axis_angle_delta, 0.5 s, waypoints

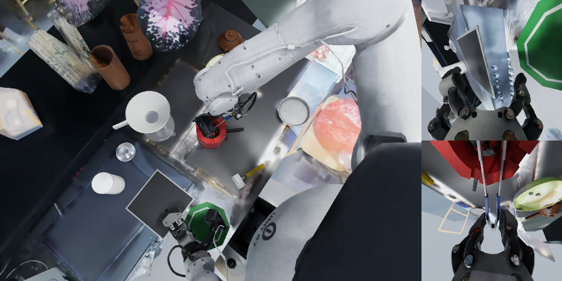R 351 -274 138, -14 -31 -94, 91 -41 0, 29. L 292 131 95, 72 -26 -65, -61 20 -76, 105. Camera 246 16 885, 14 -20 -97, -81 -58 0

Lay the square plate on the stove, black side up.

right position: 0.0 -0.1 0.3; rotation: 0.66 0.69 0.30 0.1; gripper: 2.6
left position: -0.2 -0.5 0.0; rotation: -0.35 -0.92 -0.15 31.8; gripper: 3.4
